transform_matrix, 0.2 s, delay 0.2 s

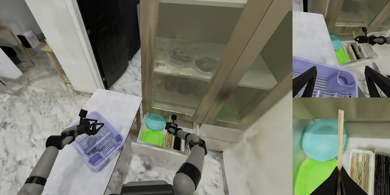R 574 -236 -112, 68 4 -73, -17 -96 -22, 3. L 385 279 267, 60 -67 -44, -57 -74 35, 71. Camera -59 7 986, 67 -3 -74, -4 -100 0
right matrix: 0.710 -0.172 0.683 0.574 -0.274 -0.961 0.044 -0.236 0.648 -0.218 -0.730 -0.112; gripper: 0.003
left matrix: 0.565 -0.568 0.598 0.385 -0.041 -0.744 -0.667 0.279 0.824 0.353 -0.444 0.267; gripper: 0.071

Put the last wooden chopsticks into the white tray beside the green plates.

right matrix: 0.727 -0.217 0.651 0.568 -0.293 -0.956 0.009 -0.256 0.621 -0.197 -0.759 -0.178; gripper: 0.000
left matrix: 0.565 -0.568 0.598 0.385 -0.041 -0.744 -0.667 0.279 0.824 0.352 -0.444 0.267; gripper: 0.072
